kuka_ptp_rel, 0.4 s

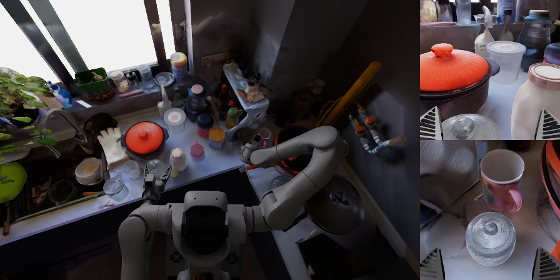R joints 88 -43 -164 -150 159 41 -54, 449 -266 136, 48 -23 -85, -44 -90 -1, 113. L joints 128 -3 -8 -162 -6 18 -6, 337 259 155, 92 -1 -39, 0 -100 1, 119. Camera -156 4 1301, 50 -2 -86, 0 -100 2

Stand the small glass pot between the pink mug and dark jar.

R: PTP_REL {A1 -7.84, A2 2.00, A3 -0.41, A4 4.34, A5 -2.49, A6 2.87, A7 3.08}
R: GRIP(113.2)
L: GRIP(119.2)
